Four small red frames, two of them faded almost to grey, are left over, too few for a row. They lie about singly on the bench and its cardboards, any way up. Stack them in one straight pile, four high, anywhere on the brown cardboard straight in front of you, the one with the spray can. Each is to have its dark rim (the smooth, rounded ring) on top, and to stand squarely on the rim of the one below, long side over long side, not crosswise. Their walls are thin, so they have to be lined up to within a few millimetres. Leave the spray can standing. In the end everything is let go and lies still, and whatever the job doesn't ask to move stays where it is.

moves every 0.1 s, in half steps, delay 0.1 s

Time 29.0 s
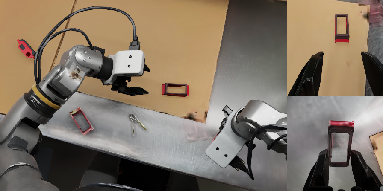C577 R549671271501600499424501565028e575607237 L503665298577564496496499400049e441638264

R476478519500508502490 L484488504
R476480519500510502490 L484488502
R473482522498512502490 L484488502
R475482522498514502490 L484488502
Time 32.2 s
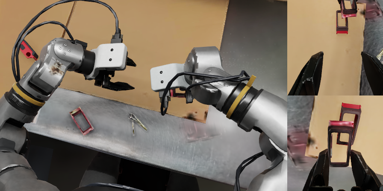C577 R526668294501600498495502600028e553610262 L495660300577563496496499400049e436634263

R489498510502506500490
R489496511502506500490
R489496510502506500490
R491496509
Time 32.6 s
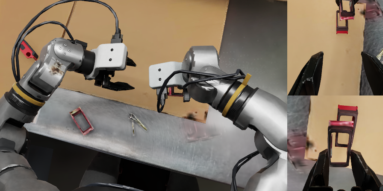C577 R525669295501600498499502600028e552611262 L495660300577563496496499400049e436634263

R491498509502504500490
R489500510502504502490
R491498509
R493496507
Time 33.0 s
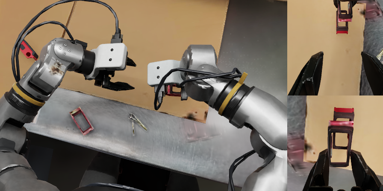C577 R525669296501600498502502600028e551611263 L495660300577563496496499400049e436634263

R493496505
R492496503
R492496503
R492496503
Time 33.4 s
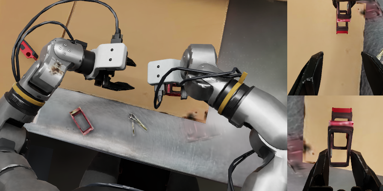C577 R524670296501600498502502600028e550611263 L495660300577563496496499400049e436634263

R496496503
R496496503
R498496502
hold
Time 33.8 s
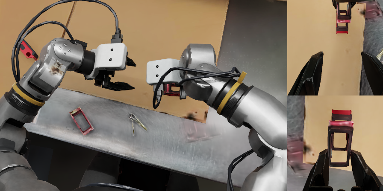C577 R524669296501600499502501600028e550611263 L495660300577563496496499400049e436634263

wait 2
R496500501500502500490
R494500501
R492500501
R492500501500504500490
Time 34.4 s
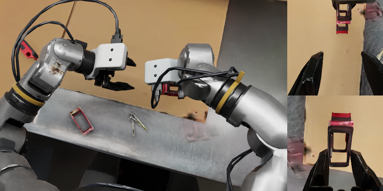C577 R523669296500600499502501600028e549611263 L495660300577563496496499400049e436634263

R492500499
R494500501
R498502500
R498504500
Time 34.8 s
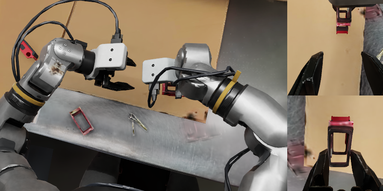C577 R521669296500600499503501600028e549611264 L495660300577563496496499400049e436634263

hold
hold
hold
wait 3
R500502500500502500523 L493502493500496500532
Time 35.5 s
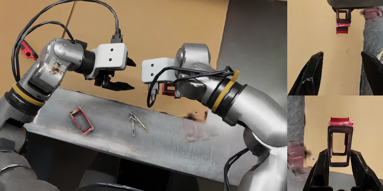C577 R521669297500600499504501600027e548611264 L495660300577563496496499400049e436634263

R500502500500500500523 L484504488500492500532
R500492500500500500516 L480502483502488500520
R500482500 L480500483502488500500
R502472500 L480500483502486500500
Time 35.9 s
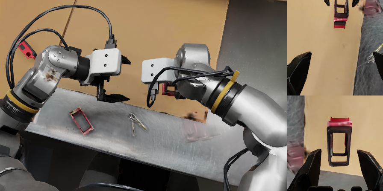C577 R521669297500600499504501600049e548611264 L492662297577564499501498400081e433635259

R500470500 L480500483502486498500
R500480498 L487498490502490498500
R500478498503502510500 L487498490502492500500
R502472498508502515500 L482500488502490500500
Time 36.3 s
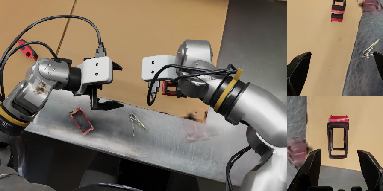C577 R522665297499600499505501600049e550609263 L488662294577564505509498400081e429635253

R498466498511502521500 L475504481500486500500
R496466499511502521500 L476502483502486500500
R494476497508500515500 L487498492502490500500
R494480497513500520500 L487500490502492500500
